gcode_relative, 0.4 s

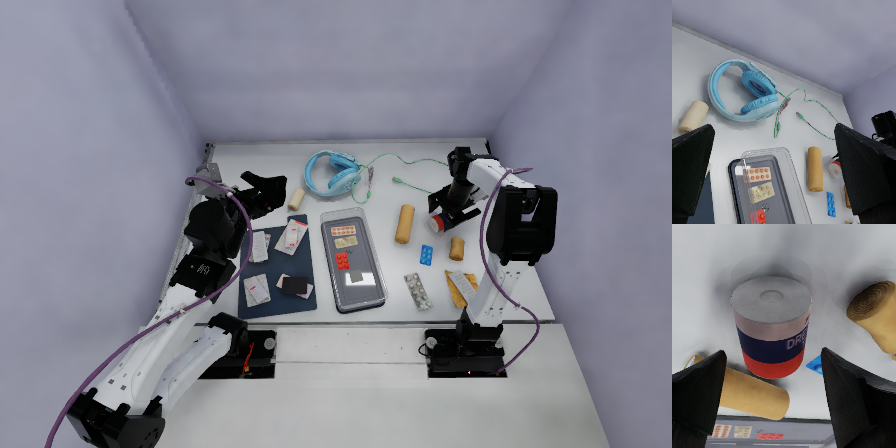R 373 -304 50, 3 -12 -99, -90 -43 2, 77. L 304 200 321, 98 -17 -1, -13 -77 62, 96. Camera -114 37 846, 51 0 -86, 0 -100 0

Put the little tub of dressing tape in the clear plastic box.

T1 G91 G1 X0.1 Y0.2 Z-14.8 A0.0 B0.0 C0.0 S77.1
